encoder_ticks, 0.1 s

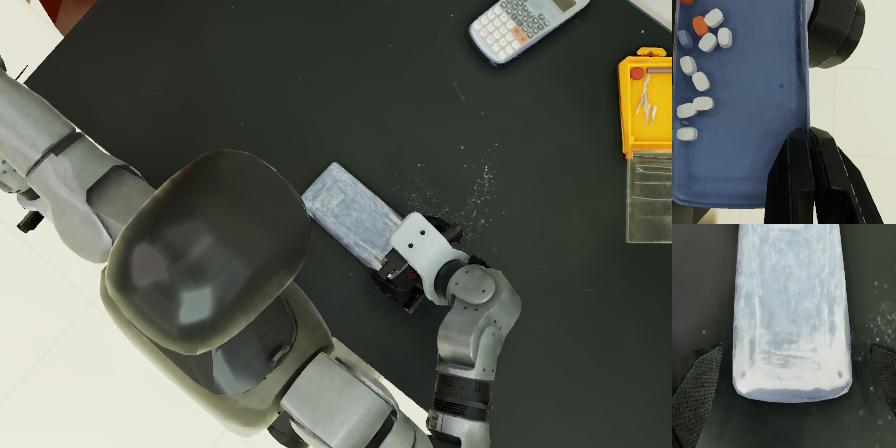R joints -10 -42 18 -23 -3 28 69, 186 -75 24, 1 69 -73, 100 -3 -1, 81. L joints 26 107 -68 -10 8 -35 20, -36 233 6, 5 -49 -87, -100 -5 -4, 1. Camera 25 -114 1053, 13 11 -99, 65 -76 0
1937,1575,2251,1783,2014,2367,2837,81,2341,3268,1272,1938,2133,1651,2273,1

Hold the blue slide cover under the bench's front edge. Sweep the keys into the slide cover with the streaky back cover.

1923,1530,2180,1699,2071,2449,2897,82,2364,3348,1248,1891,2141,1617,2317,0
